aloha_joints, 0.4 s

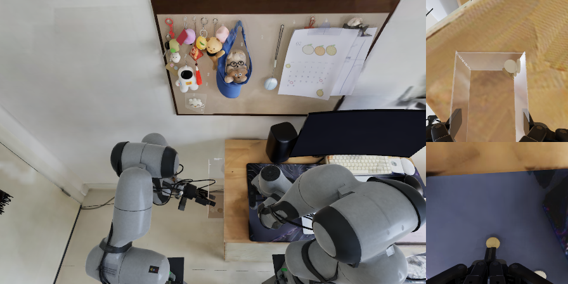R joints -5 -9 25 -172 -18 159 -48, 280 -228 29, 0 -17 -98, 100 -9 2, 2. L joints -11 52 5 -123 -79 101 -54, 351 40 -73, -30 -91 -29, 69 1 -72, 81. Camera -116 24 1159, 56 1 -83, -2 -100 -3
[-0.194, 0.901, 0.094, -2.140, -1.373, 1.764, -0.947, 0.91, -0.091, -0.153, 0.438, -3.003, -0.317, 2.776, -0.841, 0.03]

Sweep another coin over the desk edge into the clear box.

[-0.194, 0.901, 0.094, -2.140, -1.373, 1.764, -0.947, 0.47, -0.139, -0.073, 0.447, -2.980, -0.442, 2.807, -0.748, 0.03]
